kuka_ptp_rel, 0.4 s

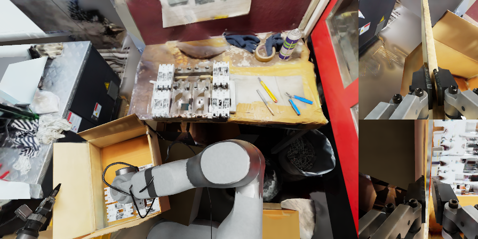R joints 39 88 -84 107 -10 -1 -65, 330 109 -6, 22 7 -97, -31 95 0, 11. L joints -27 68 88 -134 -99 11 13, 248 482 138, 89 6 -44, 32 -79 53, 4. Camera 280 -175 848, 35 21 -91, 9 -98 -19

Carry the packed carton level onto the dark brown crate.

R: PTP_REL {A1 -5.09, A2 -0.92, A3 0.86, A4 -0.30, A5 -4.34, A6 -0.82, A7 -2.27}
R: GRIP(0.0)
L: PTP_REL {A1 -0.02, A2 -1.54, A3 3.33, A4 -0.21, A5 4.05, A6 -3.24, A7 -1.72}
L: GRIP(0.0)
